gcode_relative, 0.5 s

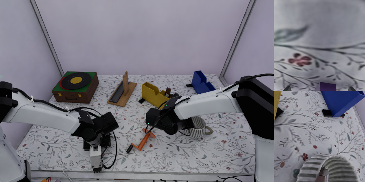R 289 -205 94, 64 -53 -56, -20 -82 54, 29. L 206 187 15, 34 6 -94, -17 99 0, 62. Camera -166 -6 654, 76 3 -65, 3 -100 -2

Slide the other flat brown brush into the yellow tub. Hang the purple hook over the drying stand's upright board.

T1 G91 G1 X-0.2 Y-0.4 Z0.9 A0.1 B-0.1 C0.2 S0.0
T2 G91 G1 X0.0 Y0.0 Z0.0 A0.0 B0.0 C0.0 S5.2
